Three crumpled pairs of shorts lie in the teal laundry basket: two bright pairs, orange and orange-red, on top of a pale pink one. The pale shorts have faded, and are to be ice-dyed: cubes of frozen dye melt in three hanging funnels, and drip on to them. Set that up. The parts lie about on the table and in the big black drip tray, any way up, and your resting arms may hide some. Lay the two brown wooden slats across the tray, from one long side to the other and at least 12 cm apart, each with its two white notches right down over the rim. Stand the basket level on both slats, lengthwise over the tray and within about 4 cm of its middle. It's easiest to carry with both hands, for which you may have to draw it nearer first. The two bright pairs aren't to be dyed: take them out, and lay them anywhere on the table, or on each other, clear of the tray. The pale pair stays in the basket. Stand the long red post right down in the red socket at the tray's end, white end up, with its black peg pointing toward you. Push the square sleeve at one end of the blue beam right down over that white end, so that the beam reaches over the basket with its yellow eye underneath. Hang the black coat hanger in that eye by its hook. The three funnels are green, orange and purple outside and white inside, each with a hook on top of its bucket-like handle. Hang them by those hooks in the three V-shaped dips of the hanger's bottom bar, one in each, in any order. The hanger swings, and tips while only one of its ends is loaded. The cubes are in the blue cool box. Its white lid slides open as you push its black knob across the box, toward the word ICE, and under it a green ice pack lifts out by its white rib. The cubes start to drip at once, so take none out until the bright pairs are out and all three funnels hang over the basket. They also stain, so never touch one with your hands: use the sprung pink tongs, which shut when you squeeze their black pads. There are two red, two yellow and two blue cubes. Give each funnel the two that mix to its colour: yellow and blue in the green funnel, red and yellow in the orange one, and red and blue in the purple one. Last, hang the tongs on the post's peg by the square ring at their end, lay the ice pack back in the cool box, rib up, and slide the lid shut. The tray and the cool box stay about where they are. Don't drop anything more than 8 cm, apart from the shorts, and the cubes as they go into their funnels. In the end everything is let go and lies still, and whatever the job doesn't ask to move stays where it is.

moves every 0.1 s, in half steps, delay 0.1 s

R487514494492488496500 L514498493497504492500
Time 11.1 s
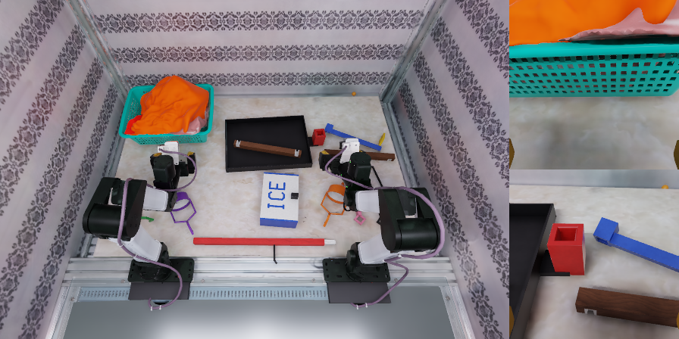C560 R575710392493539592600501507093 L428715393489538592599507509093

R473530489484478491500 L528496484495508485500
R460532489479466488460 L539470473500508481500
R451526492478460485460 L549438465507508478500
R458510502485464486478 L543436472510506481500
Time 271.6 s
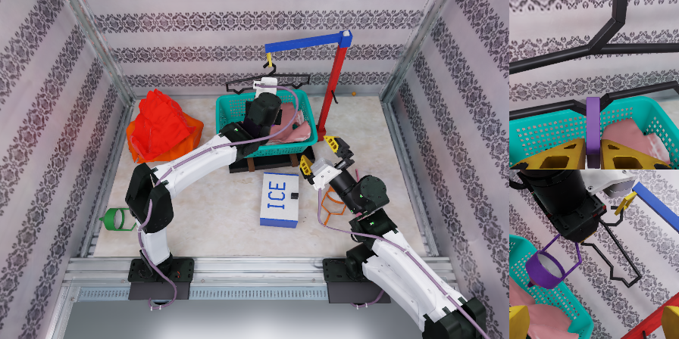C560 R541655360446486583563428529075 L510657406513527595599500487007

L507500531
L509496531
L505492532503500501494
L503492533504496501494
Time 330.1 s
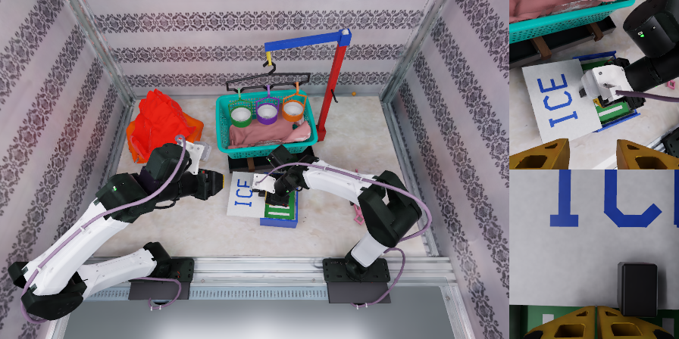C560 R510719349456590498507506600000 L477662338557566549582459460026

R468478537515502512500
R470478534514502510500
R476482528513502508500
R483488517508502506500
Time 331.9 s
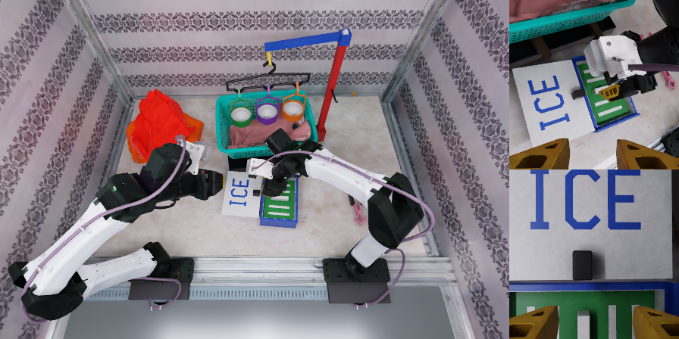C560 R509705356458590507510496599041 L477662338557566549582459460026

R580502467489498464500
R577496471490498465500
R571496473489498468500
R568500471487496471500
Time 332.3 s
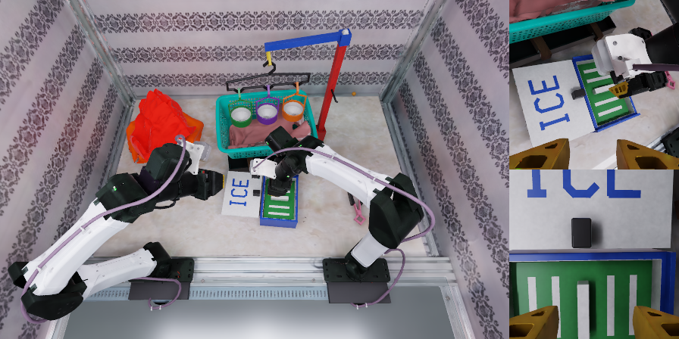C560 R514703356468594507510496599041 L477662338557566549582459460026

R566502470488496472500
R563504469488496472500
R563504467486496473500
R559502468487496475500
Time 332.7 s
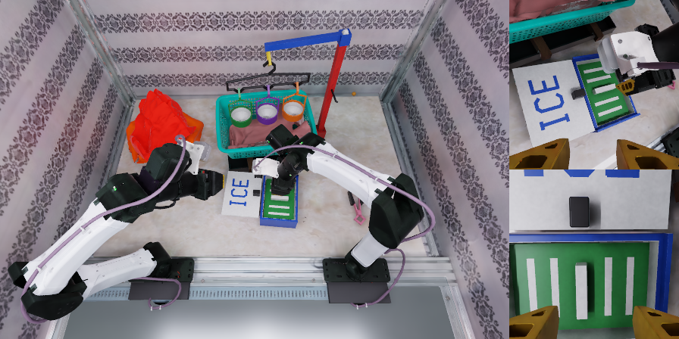C560 R518702356474596507510495599041 L477662338557566549582459460026

R553504470488496479500
R549506472489496481500
R546506473488496483500
R544506474488498485500
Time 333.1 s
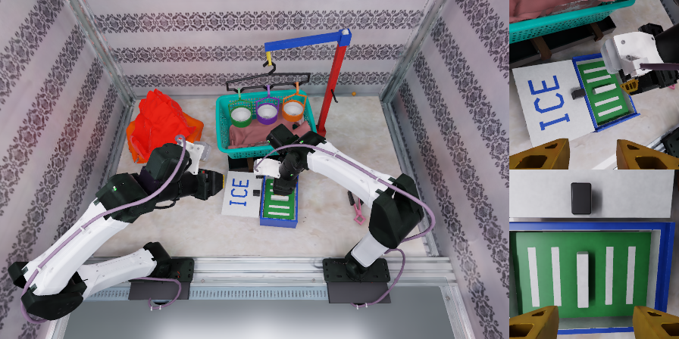C560 R519702355477597507509495599041 L477662338557566549582459460026

R542506474488498485500
R539506473488498485500
R536506475489498487500
R528504477492498488500
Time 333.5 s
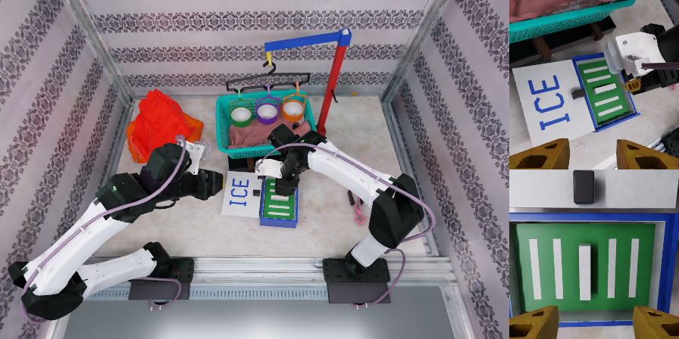C560 R521702355479598505509497600041 L477662338557566549582459460026

R521502482493498492500
R514500486496498495500
R507498491
R502498495
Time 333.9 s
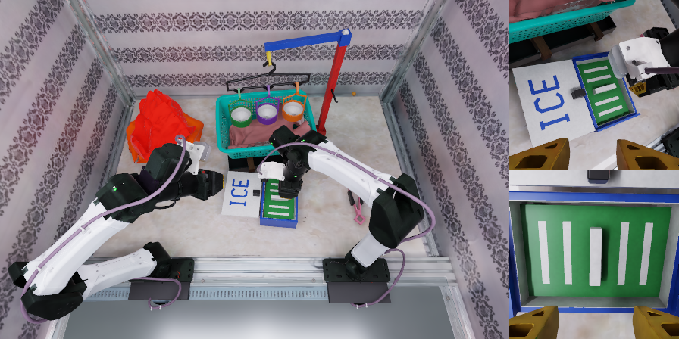C560 R524703352484599501507500600041 L477662338557566549582459460026

hold
hold
hold
hold
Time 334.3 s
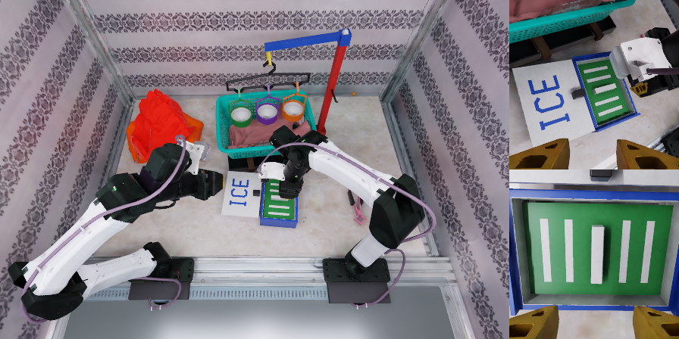C560 R524702352483599502507499600041 L477662338557566549582459460026

hold
R499504498
R499504498
hold
hold
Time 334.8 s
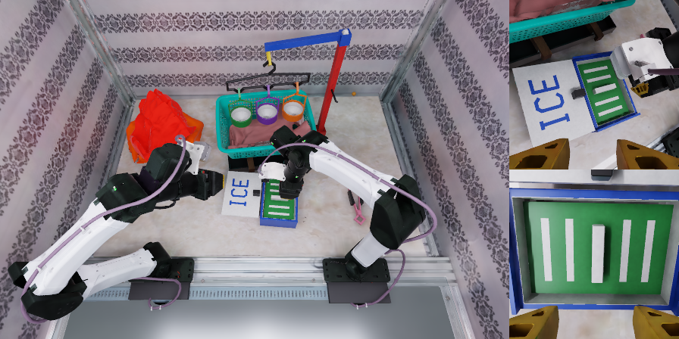C560 R525702352484599502507500600041 L477662338557566549582459460026

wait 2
R494524506
R489548510503502501500
R488566508
R483570512
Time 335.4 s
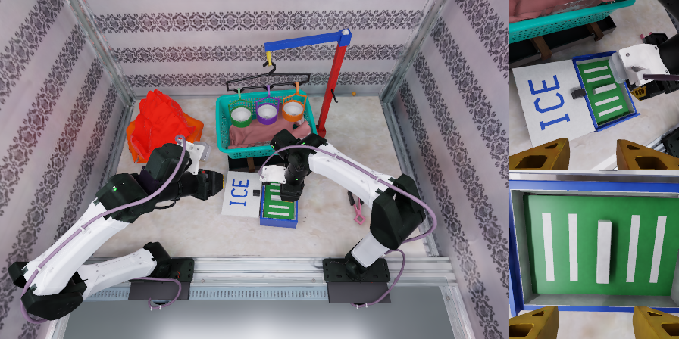C560 R526708350485599500507501600041 L477662338557566549582459460026

R478562516
R474558518
R476542517
R479544514
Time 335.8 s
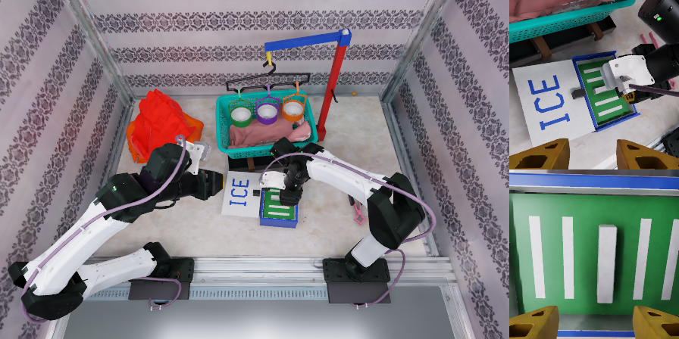C560 R525715351484599502507499600041 L477662338557566549582459460026

R481542513
R482544510
R484538508
R486536507
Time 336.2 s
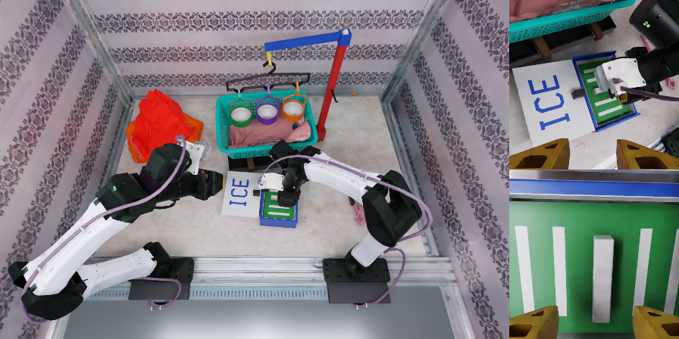C560 R524718352483599503507498600041 L477662338557566549582459460026

R486534507
R487538505
R487540505
R489540504
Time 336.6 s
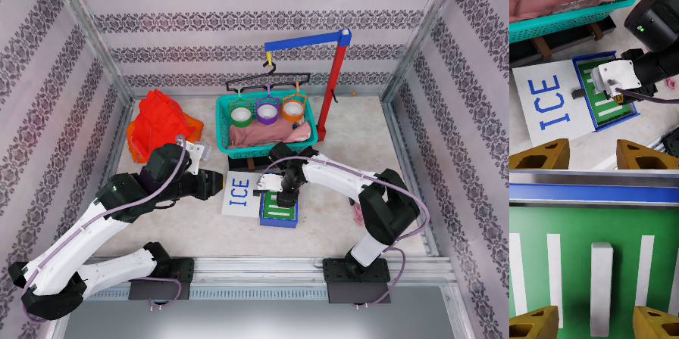C560 R523720352483598503507498600041 L477662338557566549582459460026

R489532504
R489526504
R489522504
R491522503
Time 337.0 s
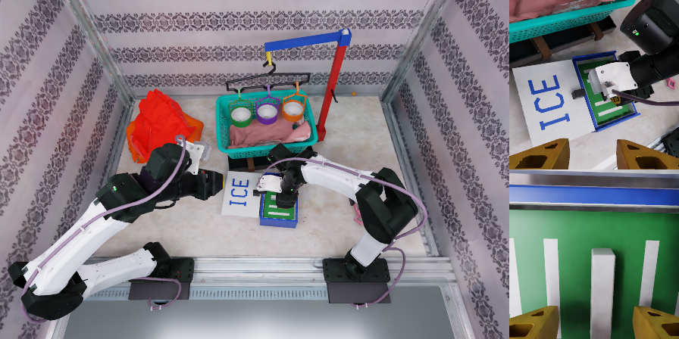C560 R523722352483598503507498600041 L477662338557566549582459460026

R492522503
R492522503
R494518502
R494510502
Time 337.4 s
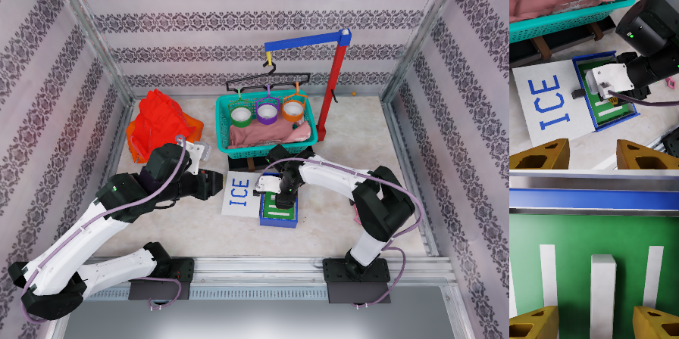C560 R522724352484599502508499600041 L477662338557566549582459460026

R497502503
hold
hold
hold
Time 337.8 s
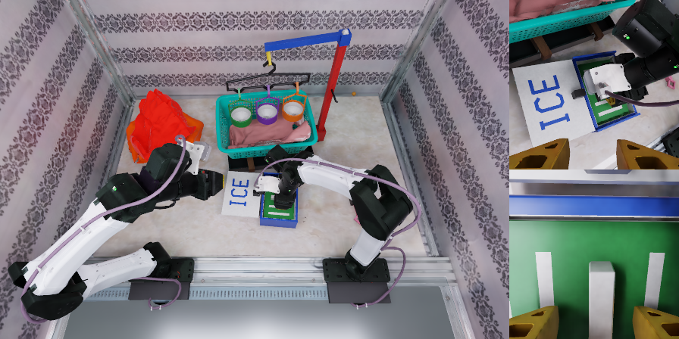C560 R522724352483599502508499600041 L477662338557566549582459460026

R500500500499498498460
R500500500499498498460
R500500500499498498482
R502500499499498498489
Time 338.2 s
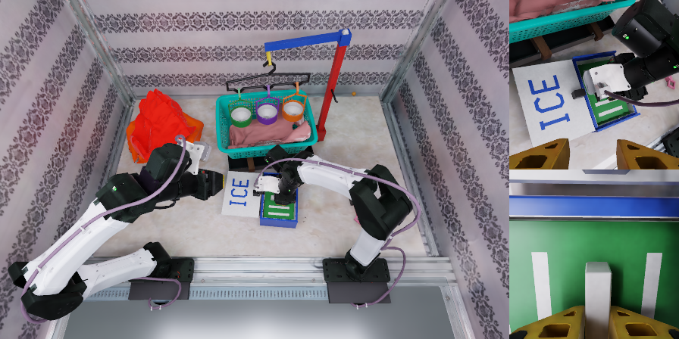C560 R522725353484599503508499600012 L477662338557566549582459460026

R500500500497498499489
R500500500499498498489
hold
hold
hold
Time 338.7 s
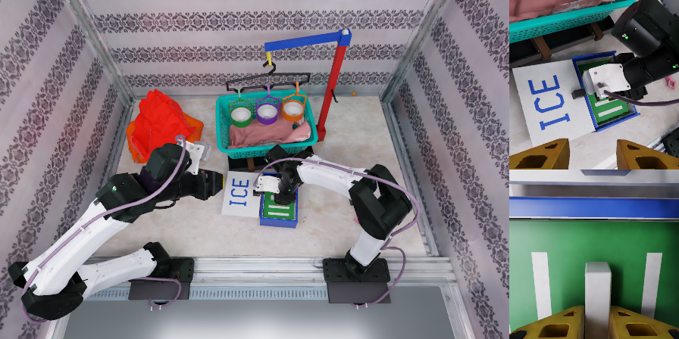C560 R522725353484599502508499600012 L477662338557566549582459460026

hold
R507484491497500497490
R515470484494500494490
R515452484494500494490
R510438486495500498490
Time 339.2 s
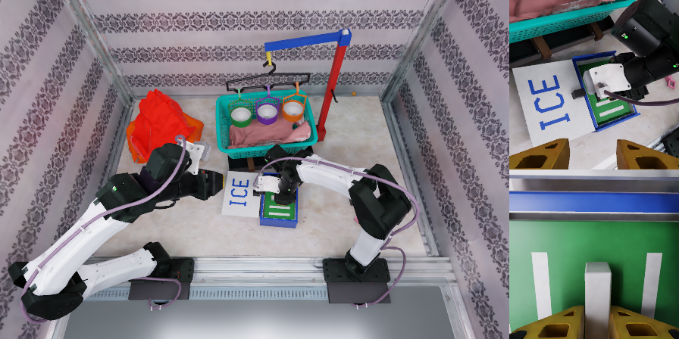C560 R522724352486599501508500600012 L477662338557566549582459460026

R508428487
R508424487
R509416484499496503490
R510408480498490505490
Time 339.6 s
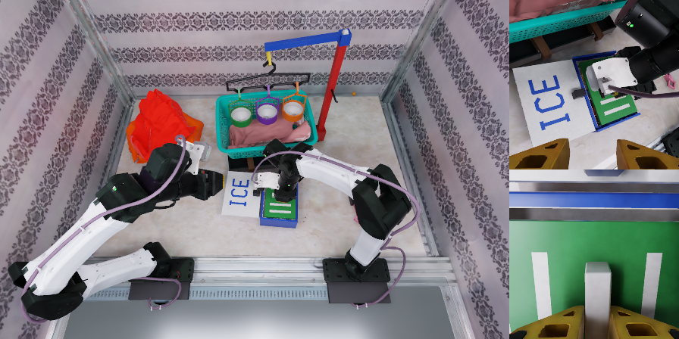C560 R523718352489599499508502600012 L477662338557566549582459460026

R528404494507488513490
R545404507514484522490
R569428497509488520490
R582454481503492514490
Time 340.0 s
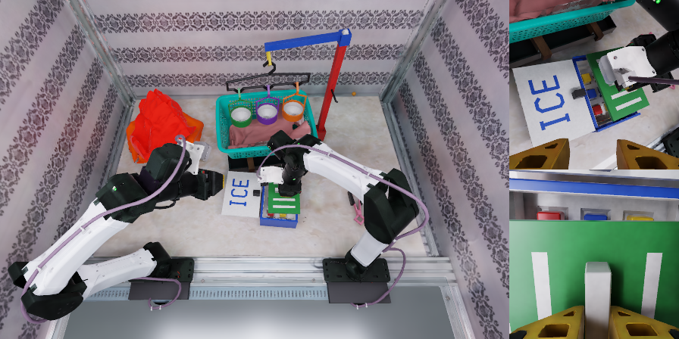C560 R526708354486599502504499600012 L477662338557566549582459460026

R589484458492490507490
R565494451489490506490
R564488471496494508490
R566482487505498509490
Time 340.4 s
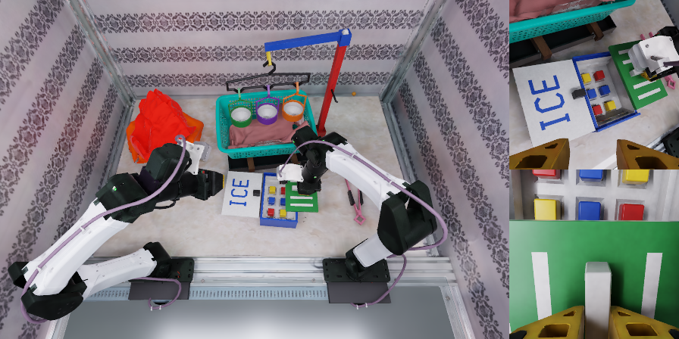C560 R539707353486599501503500600012 L477662338557566549582459460026

R580480499510500509490
R559482494510500509490
R555494482509500507490
R558506471508502506490
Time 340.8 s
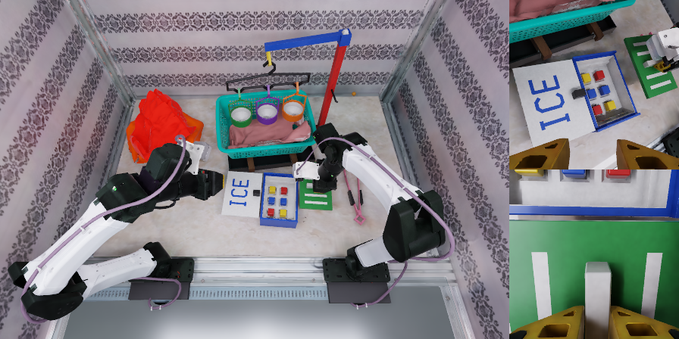C560 R551706354485599504507497600012 L477662338557566549582459460026

R568514471508508506490
R540532481508504506490
R502550489506496504490
R480554497504492505490
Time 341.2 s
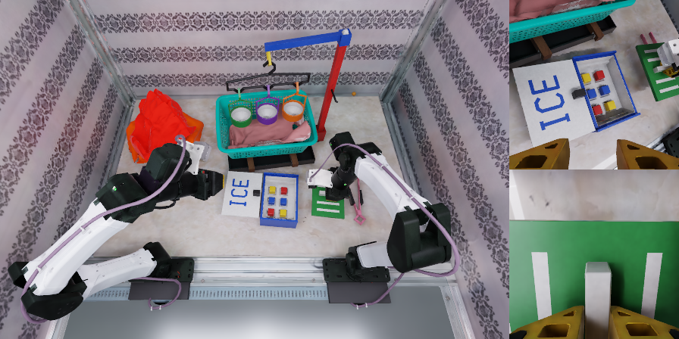C560 R560713349487599502511500599012 L477662338557566549582459460026

R475560502504494505490
R479562507504498505490
R485550505504500505490
R488540508506500506490
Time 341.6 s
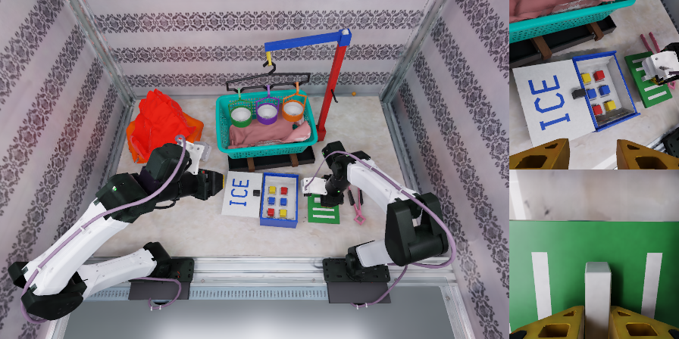C560 R558722349487599499507501600012 L477662338557566549582459460026

R491534510509502507490
R492526507506502506490
R494524502504502505490
R492520503505502507490
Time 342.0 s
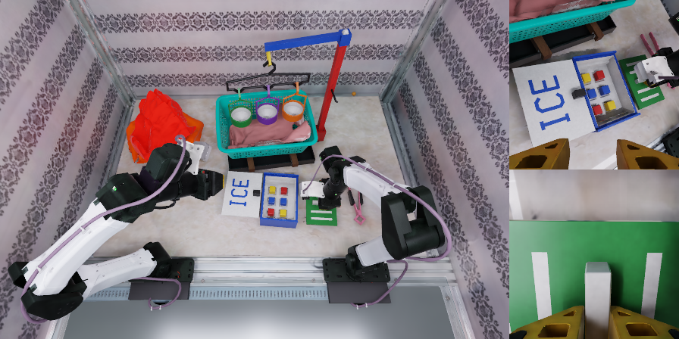C560 R558728349487599500507501600012 L477662338557566549582459460026

R494522500504502505490
R495516498504502505490
R495514498502502506490
R495514498504502505490
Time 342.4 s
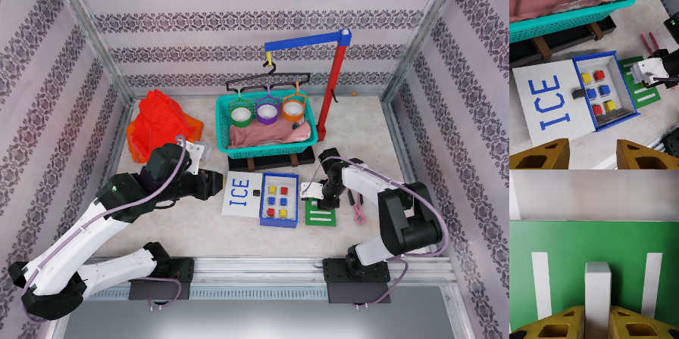C560 R557731350487599501507500600012 L477662338557566549582459460026

R495518498502502506490
R496520495502502506490
R495512498502502506490
R495510493
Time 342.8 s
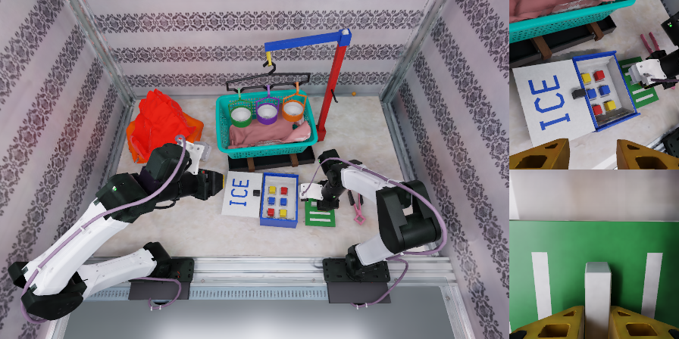C560 R557732350487599501507500600012 L477662338557566549582459460026

R495510493
R495510493
R495510493
R495510493
R498510494
R498508494
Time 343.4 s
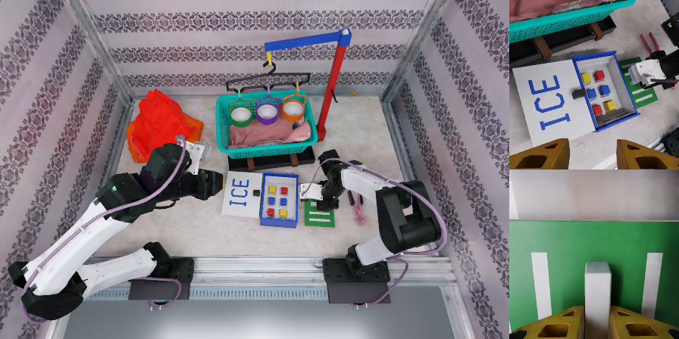C560 R557733350486599501506499600012 L477662338557566549582459460026

R500508494
R500508494
R499504496500500500520
R498502501502498499520
R500502500502500499517
R499502490
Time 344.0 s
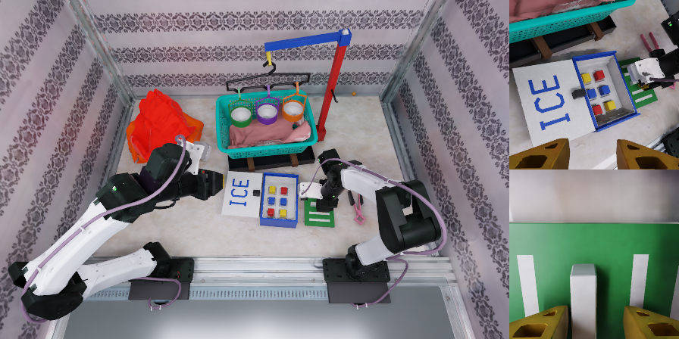C560 R557733352486599504506497600031 L477662338557566549582459460026

R506486475489498498500
R512472457484496497500
R517448458483498495500
R516426467487500498500
R520406491497510499500
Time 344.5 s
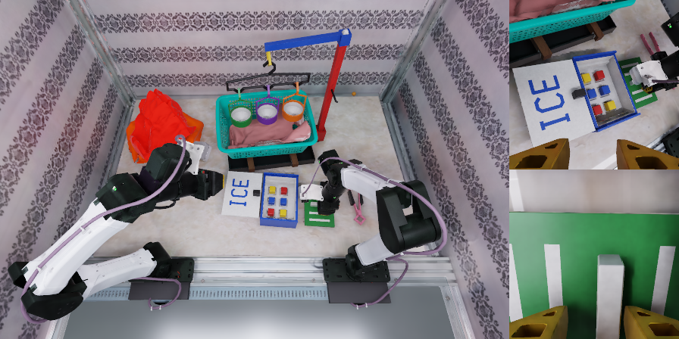C560 R558730348488599498506503600031 L477662338557566549582459460026

R526402501500522500500
R539424507497536499537
R547444513495546498537
R552466514492552496519
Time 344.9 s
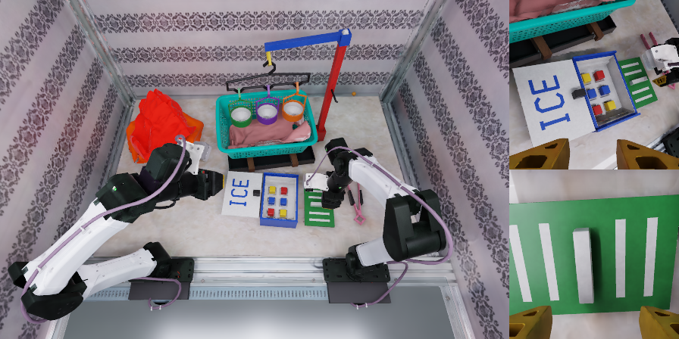C560 R561720353487599502515500599058 L477662338557566549582459460026

R552478515490556497500
R553490511489556498500
R554494508487556498500
R553492507487556498500
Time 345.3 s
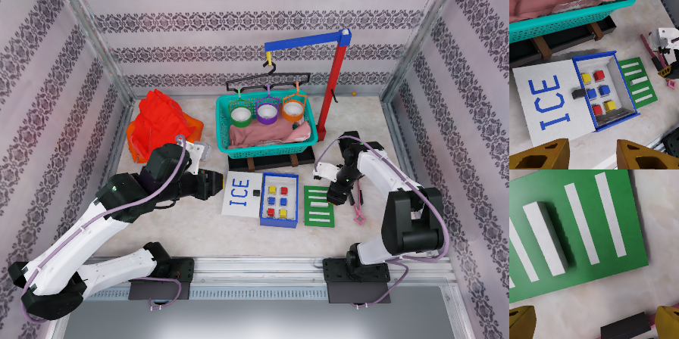C560 R570718357489599502543503590067 L477662338557566549582459460026

R553488507487556498500
R554482504489556498500
R556478501489558500500
R555472500491558499500
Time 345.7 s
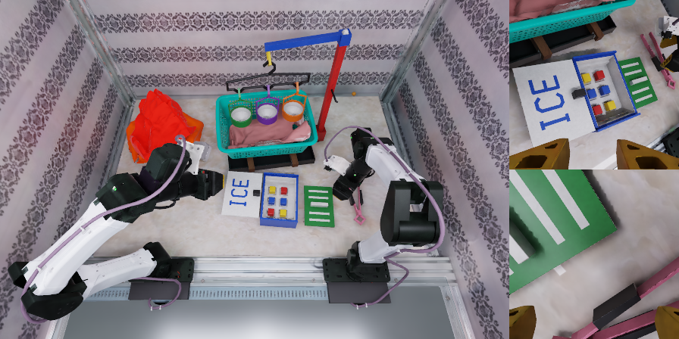C560 R577718360490599501562505578067 L477662338557566549582459460026

R551470499491556499500
R534474494491542499500
R527474493493542498500
R524476491493546498500
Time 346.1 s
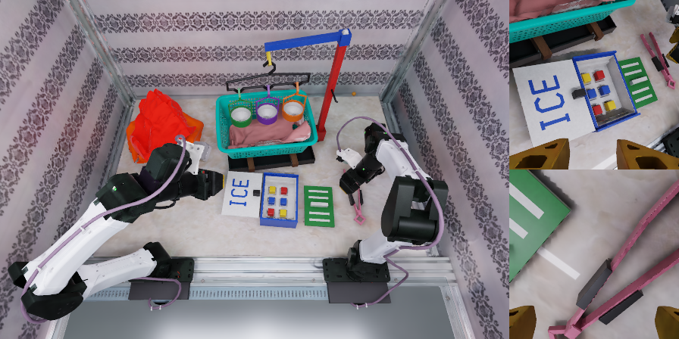C560 R584716363491600502579506561067 L477662338557566549582459461026

R520478491495540498500
R511482490494542496500
R502488487494546494500
R504488486494554494500
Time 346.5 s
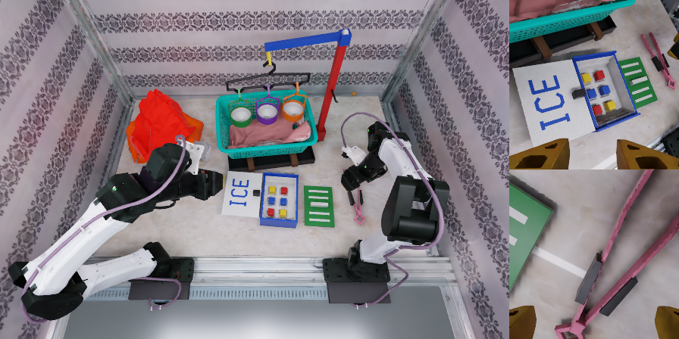C560 R587715363493600503590505543067 L477662338557566549582459461026

R508490487493556492500
R514488486495554491500
R518488485495550491500
R518486485495540493500
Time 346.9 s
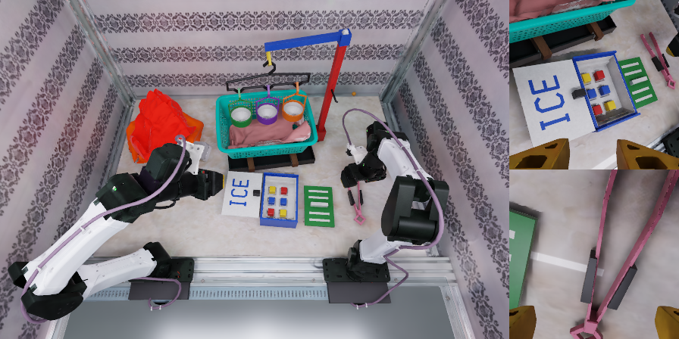C560 R588715363497600502598503521067 L477662338557566549582459461026

R521486486496538495500
R522484486496536495500
R519484487496528495500
R514484486496520495500
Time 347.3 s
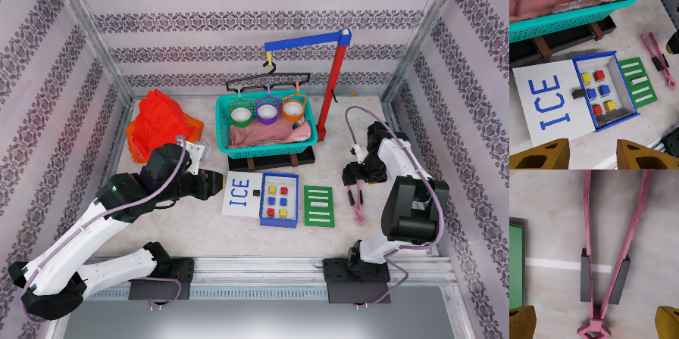C560 R590715362499600502600501509067 L477662338557566549582459461026

R511484488497512497500
R509484488497510499500
R507484489497508499500
R507484489497508499500
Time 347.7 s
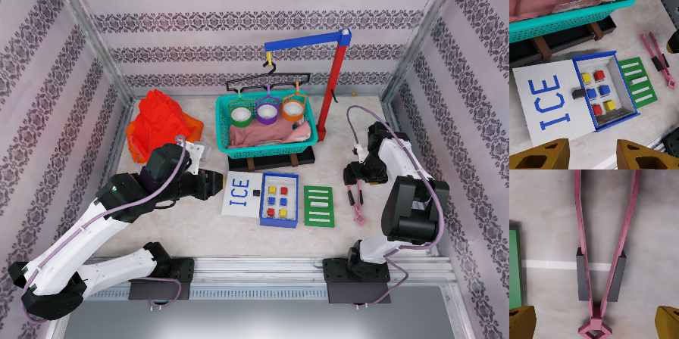C560 R590715362499600501600501505067 L477662338557566549582459461026

R507486491499506498500
R504490494
R502492495
R502492499
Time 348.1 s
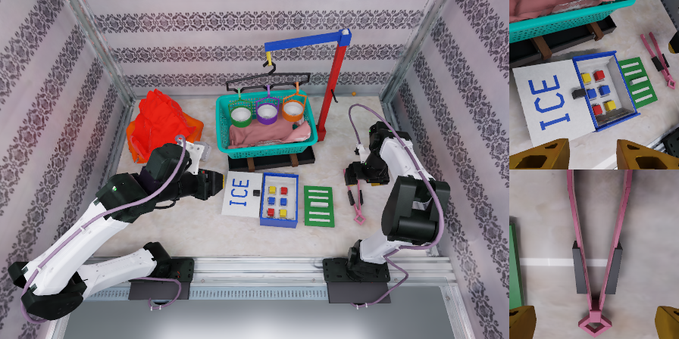C560 R591714360500600499600500502067 L477662338557566549582459461026

R501492502
R501492502
R501494502
hold
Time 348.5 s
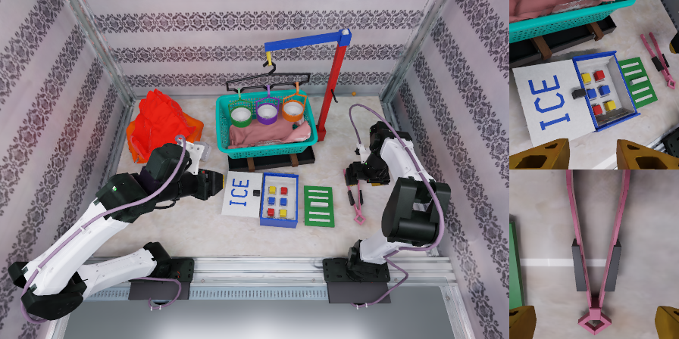C560 R591713360500600500600500501067 L477662338557566549582459461026

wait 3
R501526504
R502548506
R501568504
R502582499496498499500
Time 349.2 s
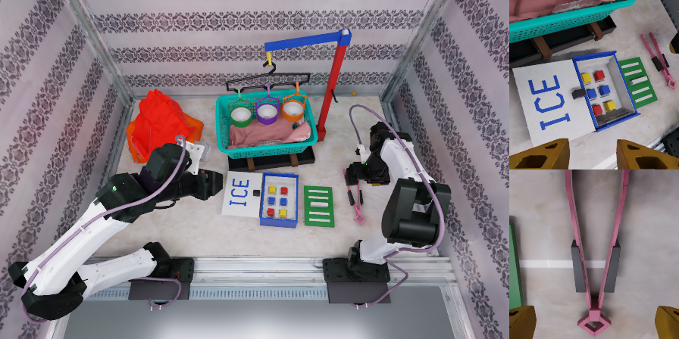C560 R591716360500600501600500501067 L477662338557566549582459461026

R503582503
R502578506
R502560506
R502554506
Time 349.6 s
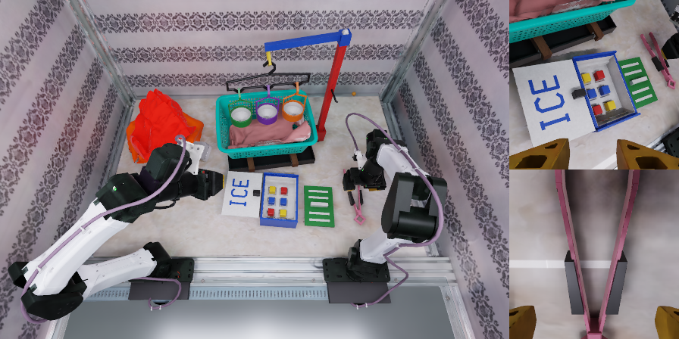C560 R592723360501600500600499501067 L477662338557566549582459461026

R501552504
R499556498
R499550496
R499546496
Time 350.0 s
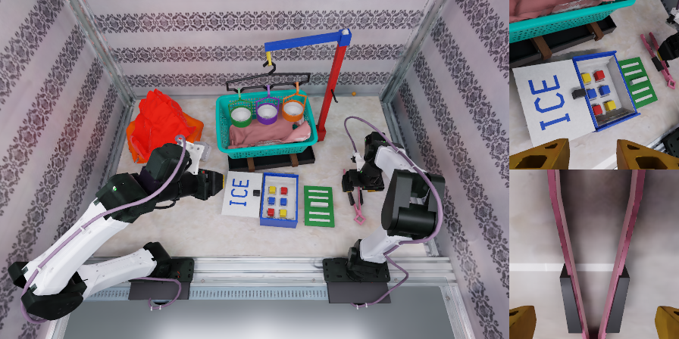C560 R592727361501600500600499501067 L477662338557566549582459461026

R499546496
R500550494
R499552492
R499550492
